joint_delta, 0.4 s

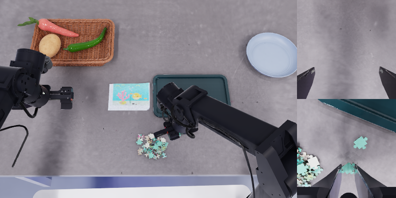R joints 37 101 66 -54 0 17, 246 -117 28, -1 1 -100, 34 -94 -1, 17. L joints -7 86 73 -62 -2 -7, 312 264 139, 24 0 -97, -1 -100 0, 87. Camera -4 -3 848, 41 -2 -91, -3 -100 1

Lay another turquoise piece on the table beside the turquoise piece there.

R492518499515506410499 L500500500500500500501
